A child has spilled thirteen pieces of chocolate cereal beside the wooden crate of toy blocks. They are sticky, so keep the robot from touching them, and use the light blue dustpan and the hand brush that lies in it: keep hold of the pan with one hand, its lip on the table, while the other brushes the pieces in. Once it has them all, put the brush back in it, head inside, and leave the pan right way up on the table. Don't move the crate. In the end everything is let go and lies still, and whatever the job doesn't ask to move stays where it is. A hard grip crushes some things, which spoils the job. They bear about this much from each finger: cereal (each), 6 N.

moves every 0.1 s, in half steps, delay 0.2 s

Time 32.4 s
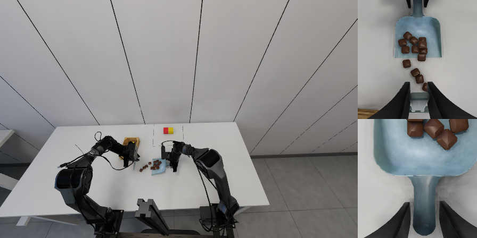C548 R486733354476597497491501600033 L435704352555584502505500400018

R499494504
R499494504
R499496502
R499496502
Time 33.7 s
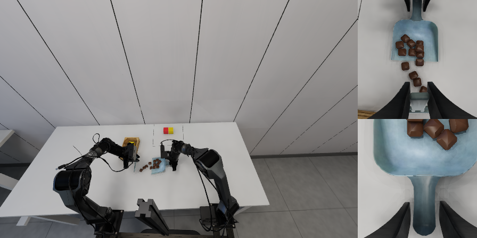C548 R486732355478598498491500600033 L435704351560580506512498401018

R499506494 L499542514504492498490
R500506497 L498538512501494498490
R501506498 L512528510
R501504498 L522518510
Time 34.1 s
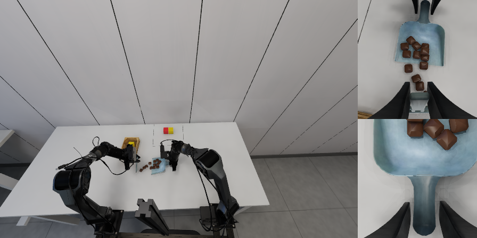C548 R486732355479598498491500600032 L436708352563577511517500402018

L538514510500500500490
L553512507500504500490
L562510506498506499490
L562508509498506499490
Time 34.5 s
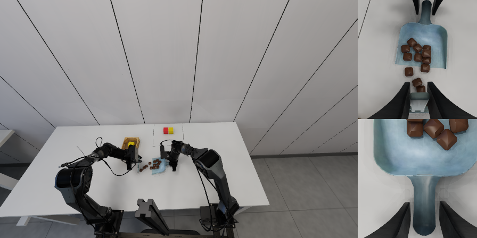C548 R486732355479598498491500600032 L439710352563577511516501401018

L561504513500506500490
L562502516500506500490
L562502516501506498490
L563502514501506498490
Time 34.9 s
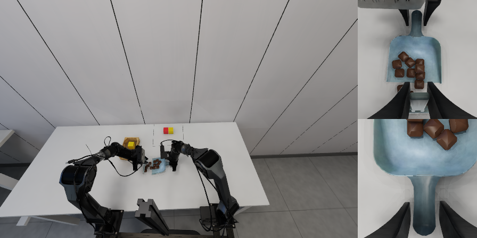C548 R486732355479598498491500600032 L449711351563577506510500400018

L556498514501502496490
L549494516501498493490
L540492517502496488490
L535492518501496486490
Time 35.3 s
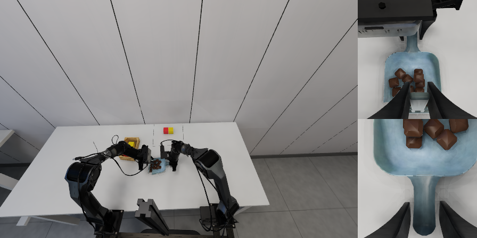C548 R486732355479598498491500600032 L458711351565576502504500400018

L526494516502496488490
L520494513502498491490
L517492511501498493490
L515490510499498494490
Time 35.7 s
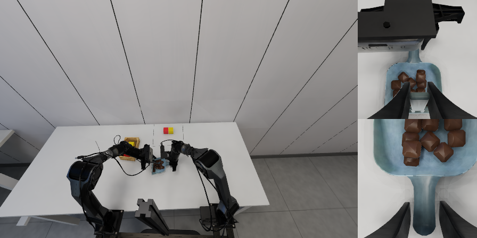C548 R486732355480598497491501600032 L461710352568573503505500400018

L514472508500498497490
L511454509
L481450505498496506490
L455460502498494512490
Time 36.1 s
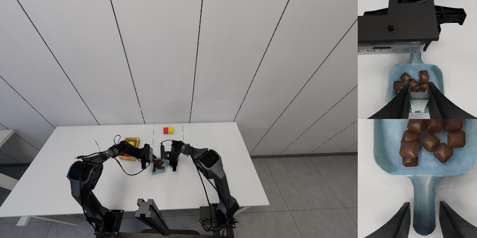C548 R486732355480598497491501600032 L462708353569572504506500400018

L455476502498494512490
L453482508500488513490
L457484512500484513490
L459484513498482512490
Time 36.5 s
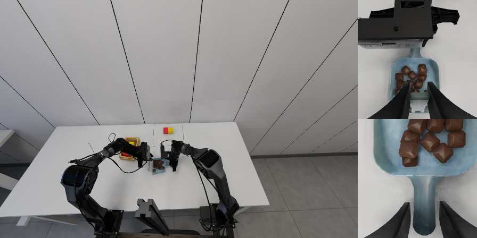C548 R486732355480598497491501600032 L456703352565576504508499400018

L471488510499488507490
L476490511501488506490
L478490511501490506490
L478490511501490506490
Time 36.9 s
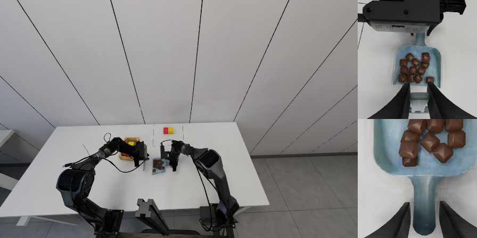C548 R486732355480598497491501600032 L450701352560580508514499401018

L480490509501490506490
L481490511501490506490
L481490511501490506490
L481490511501490506490
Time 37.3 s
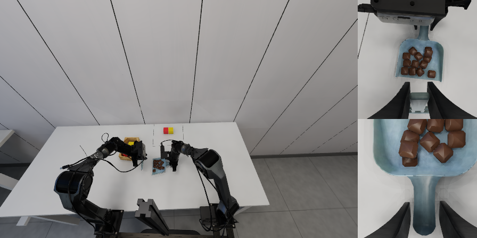C548 R486732355480598497491501600032 L447701353557582510518499402018

L487490510500492503490
L492492509
L497492510
L500492510
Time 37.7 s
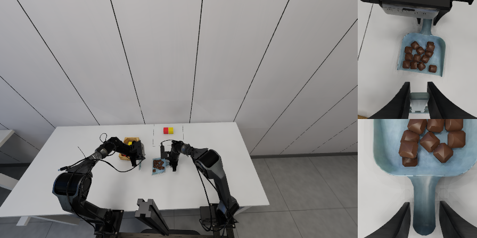C548 R486732355480598497491501600032 L444700353554583511522499402018

L500492510
L500492510
L500492510
L499496507
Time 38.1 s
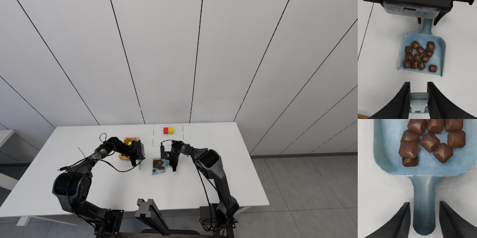C548 R486732355480598497491501600032 L444700353554583511522499403018

L499498504
hold
hold
R505500497501498511490 L504506501490488500490
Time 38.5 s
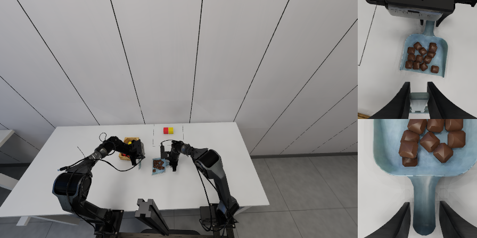C548 R486732355480598497491501600032 L444699354554583512523500403018

R512498494500494523490 L508512499478478498490
R528498481498484519490 L511518499470470496490
R540492478500476510490 L514524496464468497490
R545490472502470504490 L516526493463468498490
R546490468502468501490 L516526493463468498490
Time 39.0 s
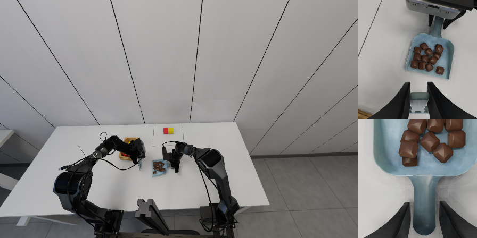C548 R489734352473596494484502599032 L444700355554584512536490407018

R546492465500466500490 L516526493463468498490
R544494464500466500490 L516526493463468498490
R532498469501474493490 L518526491463466501490
R523502475503484487490 L518526491463466501490
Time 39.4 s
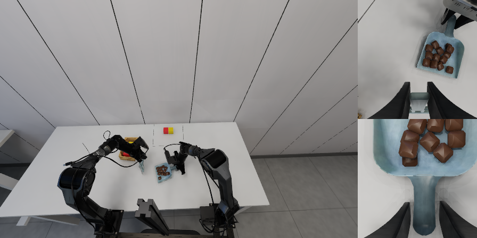C548 R496733347474596490462499593032 L446704355553585505555470422018

R514500486502494488490 L518528491463466504490
R509498489501498493490 L518528491463468504490
R510500490 L518528491463468504490
R509500492 L516528490465468505490
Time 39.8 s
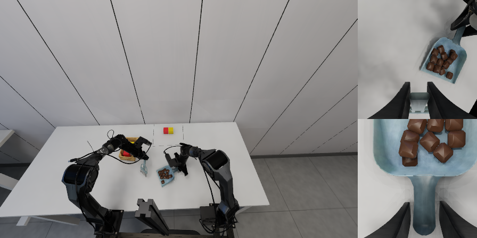C548 R498733345478597490457499590032 L448706354551586500568459439018

R508500491 L516526490465466505490
R509500492 L516528490465466505490
R509500492 L514528488467466507490
R505500494 L514528488465468508490
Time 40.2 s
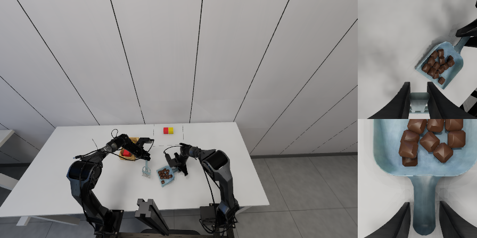C548 R498733345478597490457499590032 L450710353550586494579452463018

R504500495 L516528487465468508490
R503500497 L516526487465468508490
L516528487467466509490
L516528487467466512490
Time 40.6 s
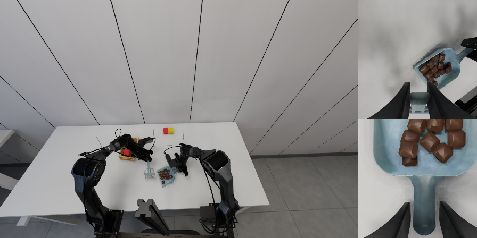C548 R499733344479597490457500590032 L451713353548587489586451489018

L514528486467466512490
L514528486467468512490
L514528486467468512490
L514528486467468515490
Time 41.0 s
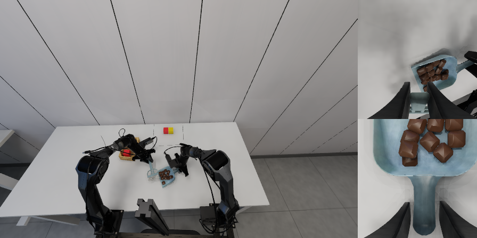C548 R499733344479597490457500590032 L453716352546587484589456516018

L513528484467466515490
L513528484467466515490
L511528483469466516490
L513528484469466516490
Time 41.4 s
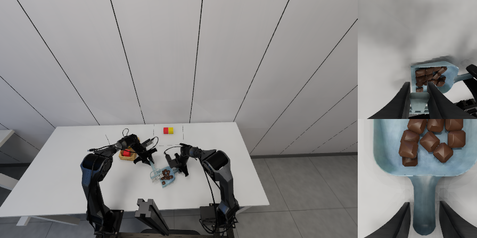C548 R499733344479597490457501590032 L455720351543587478586467540018

L512528482471468517490
L512528482469468519490
L512528482469468519490
L511528480469466519490
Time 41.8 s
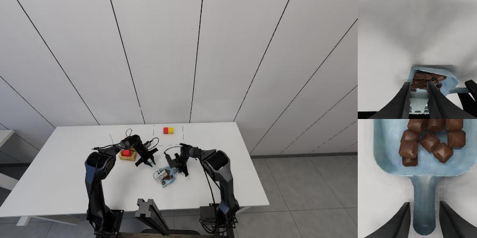C548 R499733344479597490457501590032 L456723349541587473577482561018

L513532484477476512490
L513532490486486504490
L513530493493496499490
L517526495494498498490
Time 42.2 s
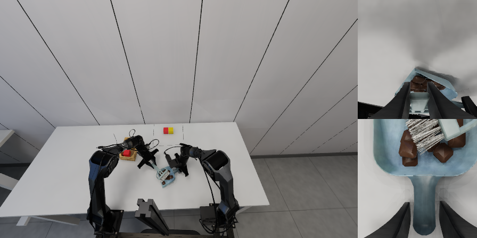C548 R499733344479597490457501590032 L457727348538587468566498575018

L517526498497498497490
L516522500498498496490
L513522500
L511524499
